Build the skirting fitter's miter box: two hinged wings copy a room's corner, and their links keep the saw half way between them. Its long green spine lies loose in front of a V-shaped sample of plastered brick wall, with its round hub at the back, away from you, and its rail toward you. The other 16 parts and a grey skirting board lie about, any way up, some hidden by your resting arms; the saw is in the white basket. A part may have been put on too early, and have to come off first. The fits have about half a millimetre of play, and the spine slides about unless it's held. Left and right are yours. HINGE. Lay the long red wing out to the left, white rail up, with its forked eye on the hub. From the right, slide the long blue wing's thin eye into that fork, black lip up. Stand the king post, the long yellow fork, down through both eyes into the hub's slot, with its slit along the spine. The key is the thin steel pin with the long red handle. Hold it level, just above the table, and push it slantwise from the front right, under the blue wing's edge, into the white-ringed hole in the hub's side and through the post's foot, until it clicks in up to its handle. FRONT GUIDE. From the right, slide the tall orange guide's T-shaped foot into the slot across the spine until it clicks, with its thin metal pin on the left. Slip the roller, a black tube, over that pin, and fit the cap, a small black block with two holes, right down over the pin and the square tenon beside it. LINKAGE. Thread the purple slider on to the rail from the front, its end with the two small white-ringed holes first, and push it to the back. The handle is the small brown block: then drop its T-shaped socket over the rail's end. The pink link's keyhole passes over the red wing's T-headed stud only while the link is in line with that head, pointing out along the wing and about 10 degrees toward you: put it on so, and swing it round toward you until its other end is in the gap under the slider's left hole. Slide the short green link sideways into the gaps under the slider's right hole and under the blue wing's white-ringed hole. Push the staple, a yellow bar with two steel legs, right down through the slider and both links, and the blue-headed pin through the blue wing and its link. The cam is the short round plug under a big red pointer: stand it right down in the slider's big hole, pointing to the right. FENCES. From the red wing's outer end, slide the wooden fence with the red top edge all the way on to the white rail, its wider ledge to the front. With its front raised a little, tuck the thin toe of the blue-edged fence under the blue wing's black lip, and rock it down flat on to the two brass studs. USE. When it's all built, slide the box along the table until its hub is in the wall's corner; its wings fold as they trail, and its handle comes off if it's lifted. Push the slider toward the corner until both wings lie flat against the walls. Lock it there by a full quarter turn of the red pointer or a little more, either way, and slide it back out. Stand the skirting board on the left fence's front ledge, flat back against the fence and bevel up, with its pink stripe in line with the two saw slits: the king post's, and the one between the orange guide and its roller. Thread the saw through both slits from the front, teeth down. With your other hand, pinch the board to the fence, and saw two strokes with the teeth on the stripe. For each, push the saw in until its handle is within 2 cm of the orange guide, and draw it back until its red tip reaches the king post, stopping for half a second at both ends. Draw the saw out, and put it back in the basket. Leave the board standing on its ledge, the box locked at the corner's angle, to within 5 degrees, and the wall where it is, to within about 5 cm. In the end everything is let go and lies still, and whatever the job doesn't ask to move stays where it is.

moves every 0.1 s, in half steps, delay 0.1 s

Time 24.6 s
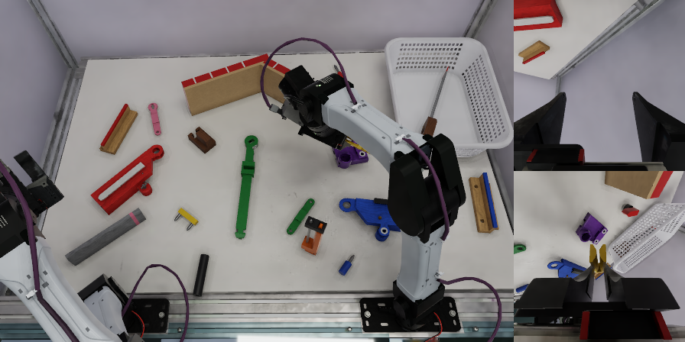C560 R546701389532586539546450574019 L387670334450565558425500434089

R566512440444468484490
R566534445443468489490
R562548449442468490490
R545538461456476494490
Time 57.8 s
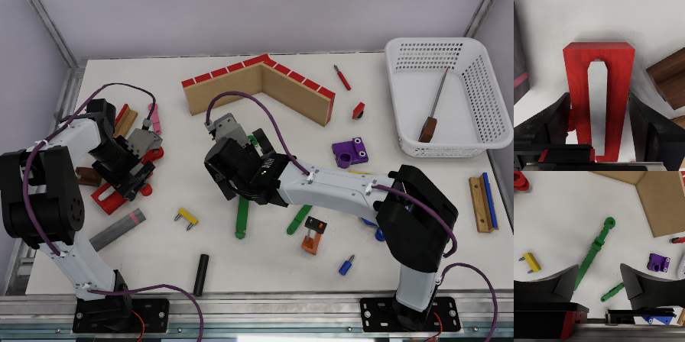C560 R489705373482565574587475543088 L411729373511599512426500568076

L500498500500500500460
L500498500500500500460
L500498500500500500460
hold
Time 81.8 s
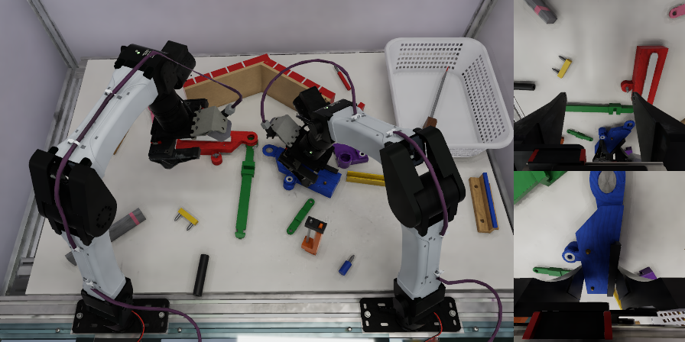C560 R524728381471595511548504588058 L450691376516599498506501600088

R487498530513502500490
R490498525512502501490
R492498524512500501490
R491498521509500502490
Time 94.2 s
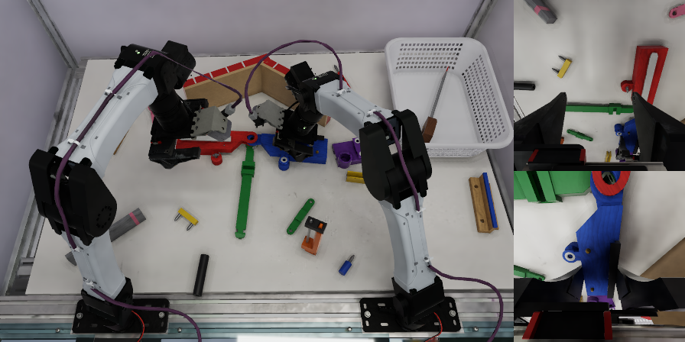C560 R518728399465594504511500599058 L450691376516599498506501600088

R495504496496506495490
R495504496498506496490
R494504495497506498490
R494504495497506498490
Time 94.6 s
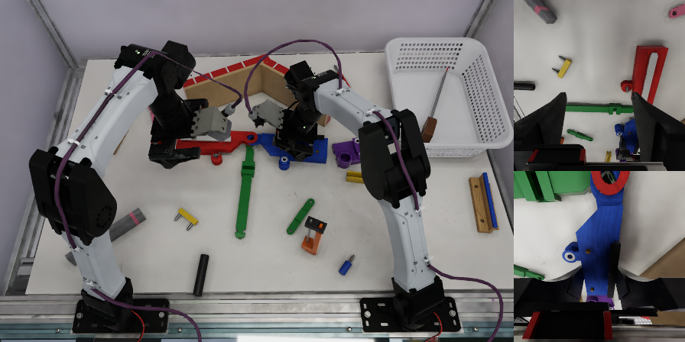C560 R518728399466594504511500599058 L450691376516599498506501600088

R494504495497506498490
R494504495498506499490
R494504495
R494504495
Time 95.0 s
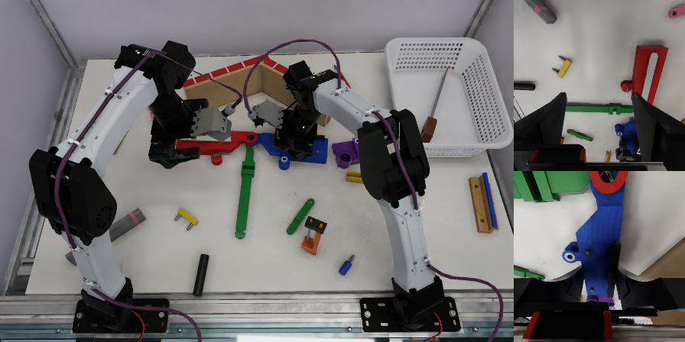C560 R518728399467594504512500599058 L450691376516599498506501600088

R494504495
R494502495
R494504495
R494504495
R494504495
R494504495
R494502495
R493502492
R493502492497504498490
R493500492497504498490
R495500491496504495490
R493500492
R493500492
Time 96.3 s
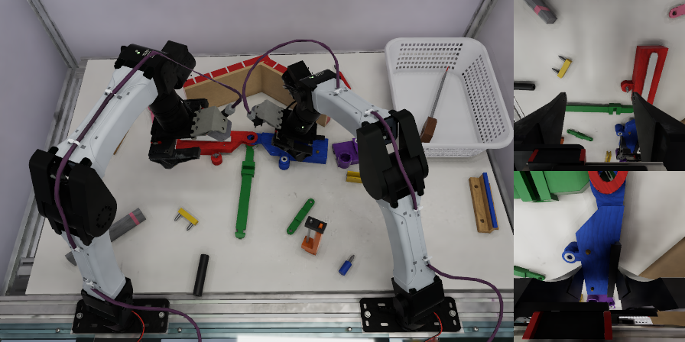C560 R518729399469595504513500599058 L450691376516599498506501600088

R492500494
R491500493
R492498494
R492498494
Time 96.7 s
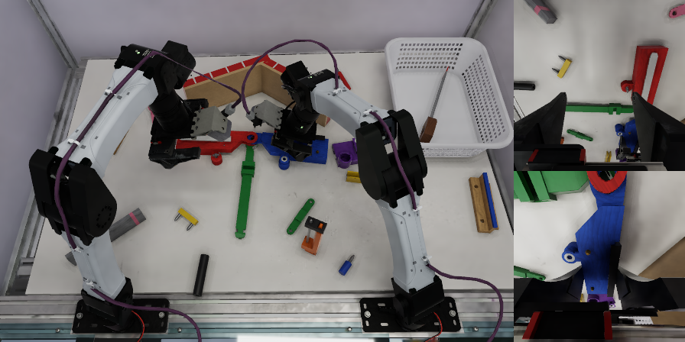C560 R518729399471595504514500599058 L450691376516599498506501600088

R494498495
R494498495
R494498495
R495498496
R495498496
R495500496
R495498496
R495498496
R495498496
R495500496
R495500491499502502490
R497498485496502499490
R494500485
R491500485
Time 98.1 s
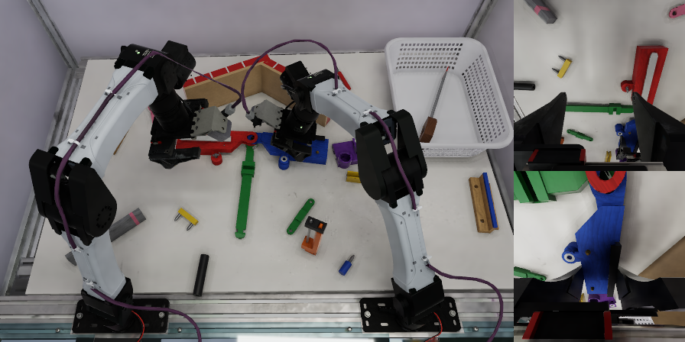C560 R518729399471596504515500599058 L450691376516599498506501600088

R488500486
R488500486
R485500486
R483498487
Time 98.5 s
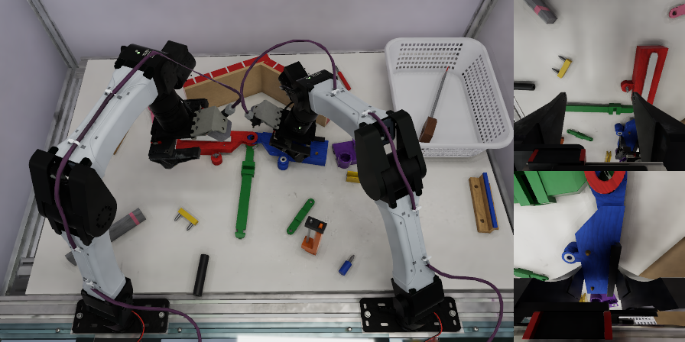C560 R518729398472596505518500598058 L450691376516599498506501600088

R484498488
R486498489498496503490
R485498491498494503490
R485500491498494503490
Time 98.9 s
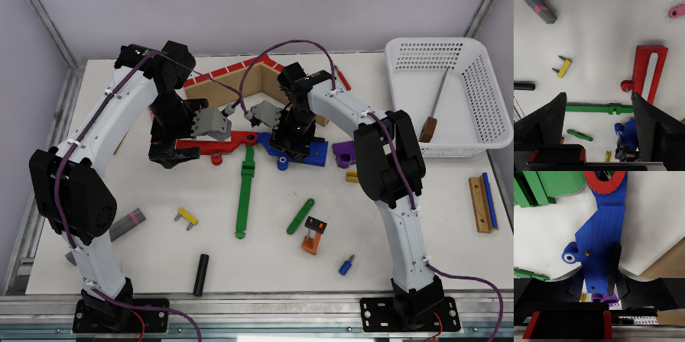C560 R518729398473596505519500598058 L450691376516599498506501600088

R486498492499494504490
R486498492499494504490
R486498492499494504490
R488498493499494504490
R489500491499494504490
R491500493499496504490
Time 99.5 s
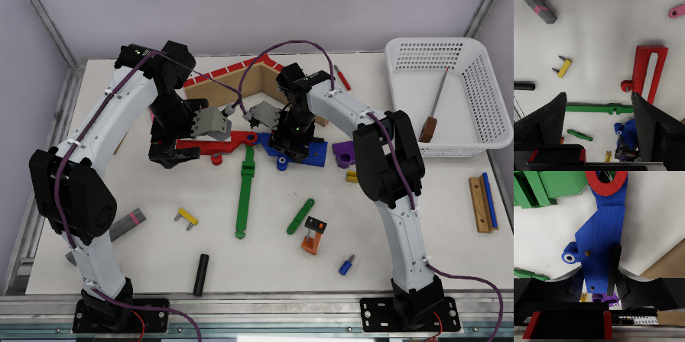C560 R517729398474596505518500598058 L450691376516599498506501600088

R494498495499496504490
R494498495
R495498496
R495500496
R495500496
R495500496
R495498496
R495500496
R495500496
R495500496
R500498500500498500490
R506496502502498497490
R505496504
R505496506
R504496508502494497490
R503496510502492497490
R503496512502492497490
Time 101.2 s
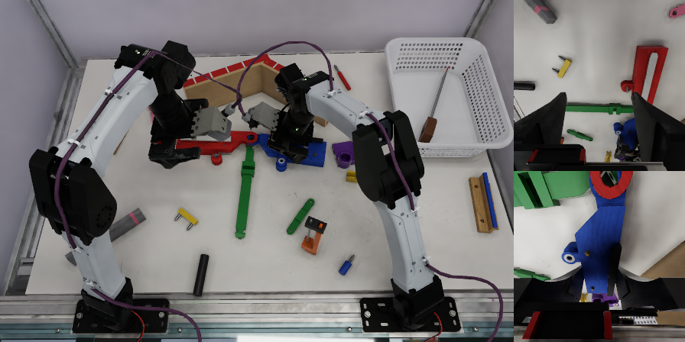C560 R517729397474596504517500599058 L450691376516599498506501600088

R504496518502492497490
R504496521502494497490
R504496518504496498490
R505496516
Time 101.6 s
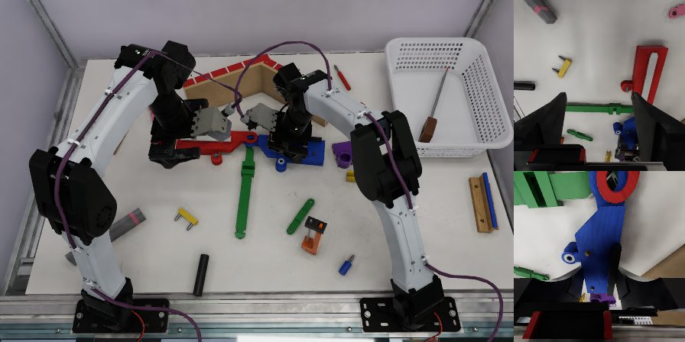C560 R516729397474596503512501599058 L450691376516599498506501600088

R506496515
R506496515
R508496516
R506496515
R506496515
R506496515
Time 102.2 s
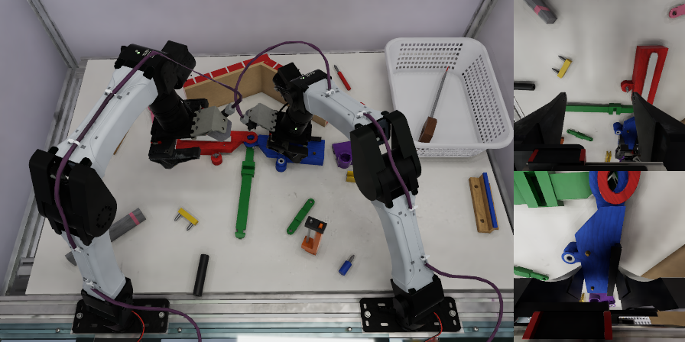C560 R516729398474596502511500599058 L450691376516599498506501600088

R507496513
R507496511
R508496509
R507496508
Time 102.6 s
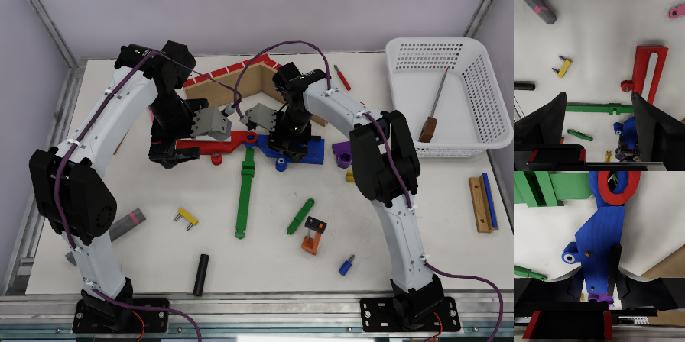C560 R516729398474596502510500600058 L450691376516599498506501600088

R505496506
R504496505
R504496505
R504496505
R504496505
R504496505
R502496504
R502496504
R502496504
R502496504
R502498504
R500498503
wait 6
R506498502502502497490
R512498501502506494490
R512496501502506494490
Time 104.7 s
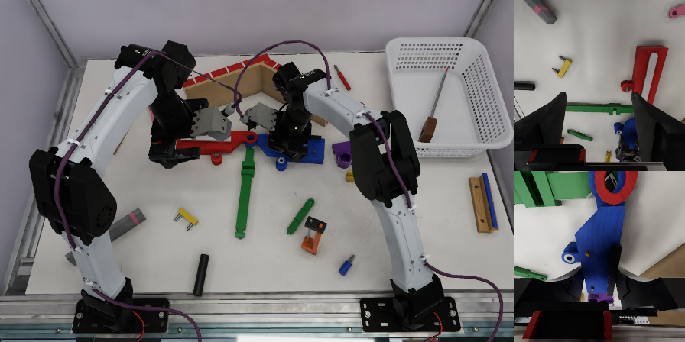C560 R516729398474597503511500599058 L450691376516599498506501600088

R512496504502504494490
R511498506502504494490
R512496507
R511498506
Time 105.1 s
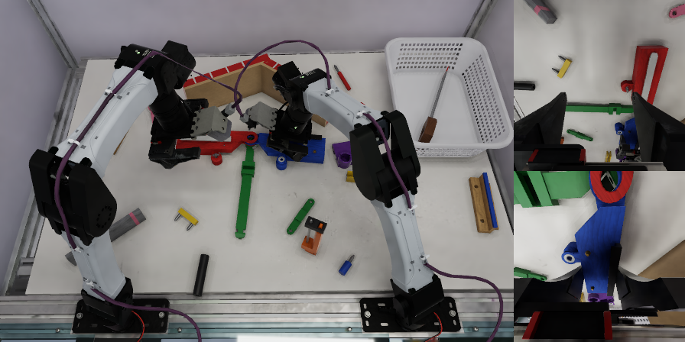C560 R517728399475597504512499599058 L450691376516599498506501600088

R508498506
R509498505
R509498505
R509500502
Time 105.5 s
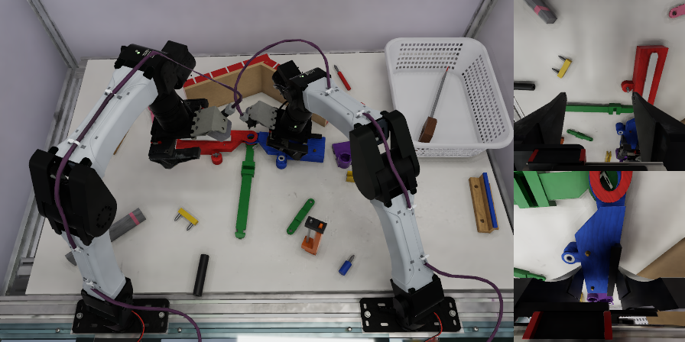C560 R517728400476597505512498599058 L450691376516599498506501600088

R510498500
R510498500
R508500499
R508500499
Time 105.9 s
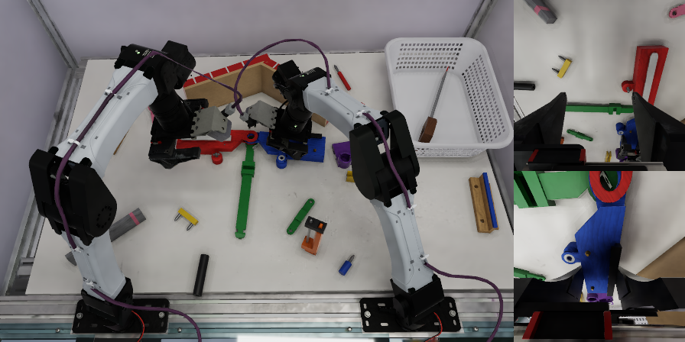C560 R517728400476597505513498599058 L450691376516599498506501600088

R506500499
R506500499
R504500501
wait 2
R506502495500502497490
R509502489498504496490
R509502489496506495490
R509502489498504496490
R507502491498504496490
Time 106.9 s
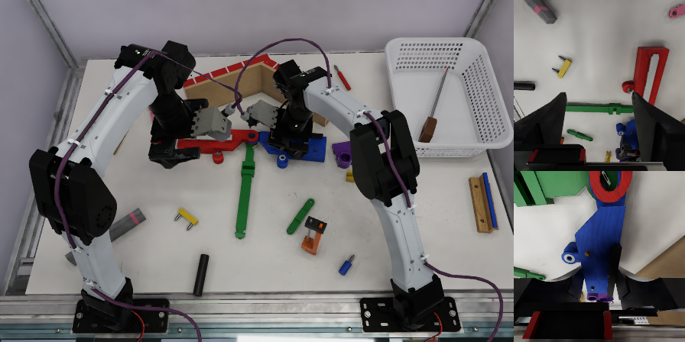C560 R517728400476597505514499599058 L450691376516599498506501600088

R506502492
R507502491
R506502492
R506502492
R506502492
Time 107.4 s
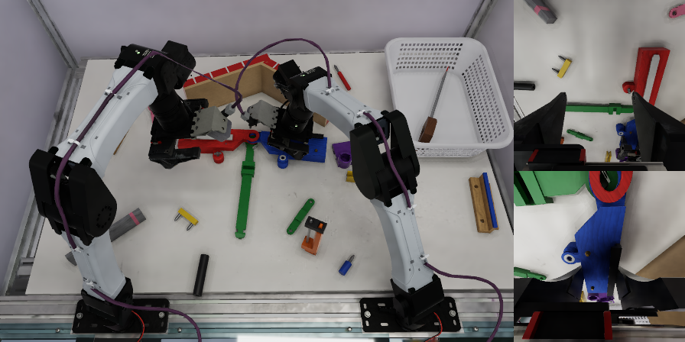C560 R518728400477597505515499599058 L450691376516599498506501600088

R505502494
R505502494
R502500494
R501500496
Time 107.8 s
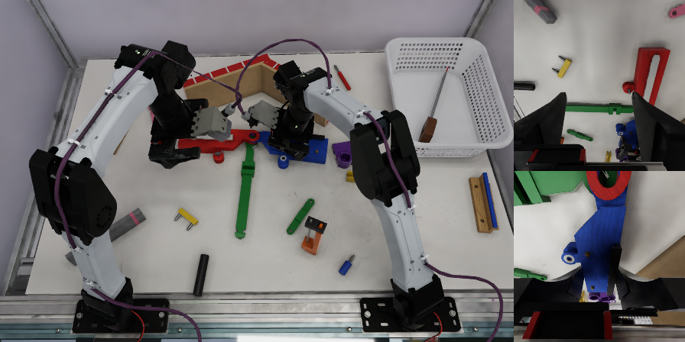C560 R518728399478597505517499599058 L450691376516599498506501600088

R498500496
R498500496
R498500496
R498500496
R498500496
R498500496
R498500496
R498500496
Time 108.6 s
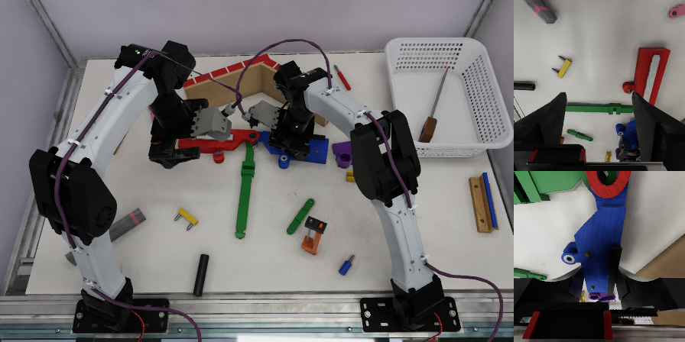C560 R519728399479598505517498599058 L450691376516599498506501600088

R498500496497498500524
R498500496497498500524
R498500496497498500522
R487500497499500507500
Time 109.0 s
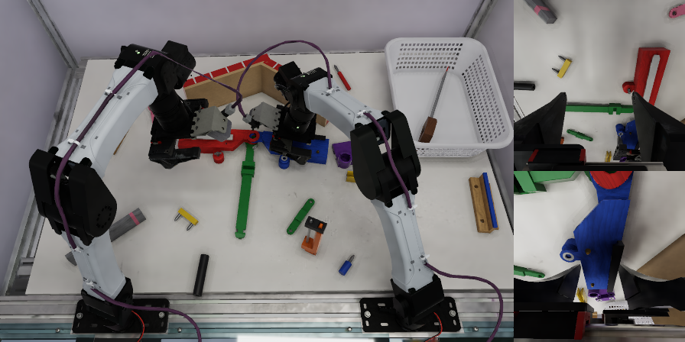C560 R520728399482598505515498599079 L450691376516599498506501600088

R482500501500502510500
R482500504500502510500
R481494505501502511500
R477484507501502511500
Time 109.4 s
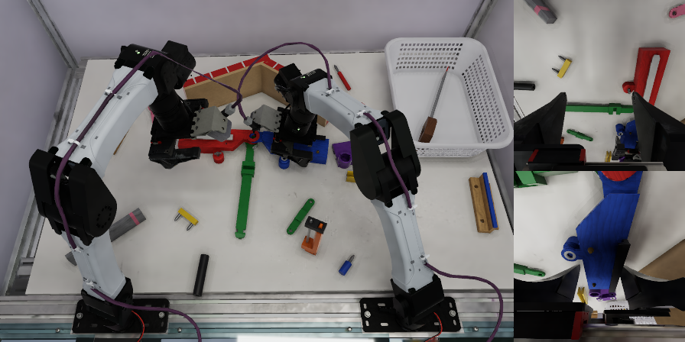C560 R521729398483598503515499599081 L450691376516599498506501600088

R477472510501502511500
R483456509502502507500
R488442509
R494426501
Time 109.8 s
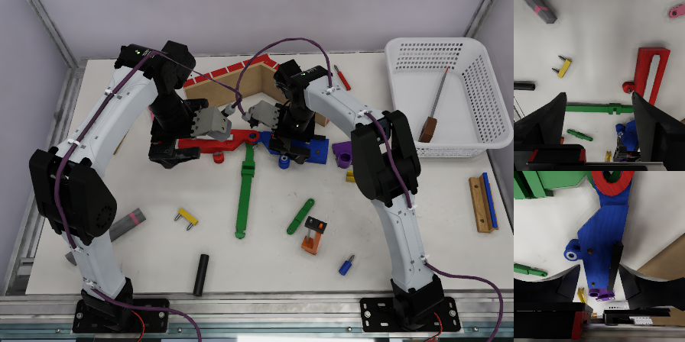C560 R519726399479598505515498599081 L450691376516599498506501600088

R498416493
R526432480496504489500
R557460466493506477500
R570488458489506471500
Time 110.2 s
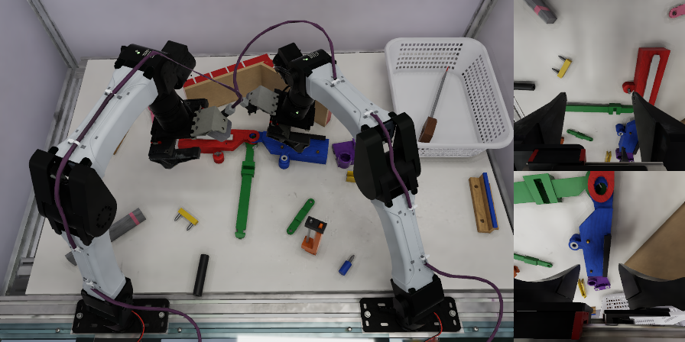C560 R519716400479598506515497599081 L450691376516599498506501600088

R587498456491508465500
R596502458494508462500
R604504457496506459500
R606500458499504459500
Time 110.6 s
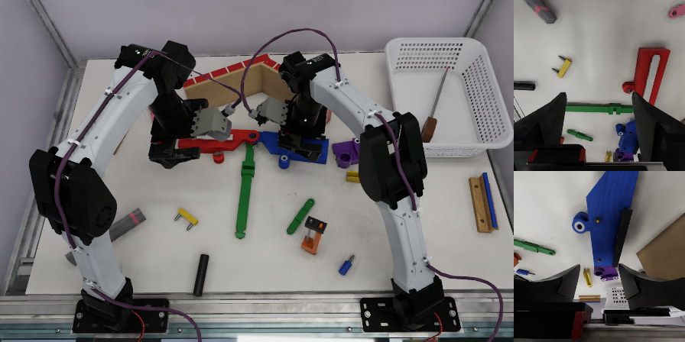C560 R529718393492600500517501599081 L450691376516599498506501600088

R604500457499504459500
R603498458501502460500
R576494478503500470500
R572494479503498470461
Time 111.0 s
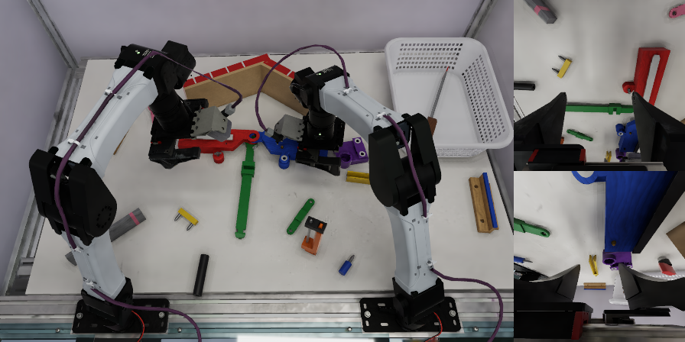C560 R541720385507600495519503598081 L450691376516599498506501600088

R567492481505498471461
R572496472502498468473
R570492475502498471500
R559490485504496475500
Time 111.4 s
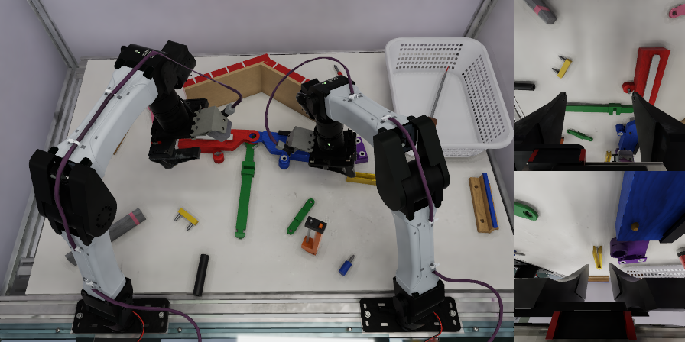C560 R551721379520598493520503598042 L450691376516599498506501600088

R551490489504496478500
R545488491505496481500
R538488494503496482500
R536488495502496484500
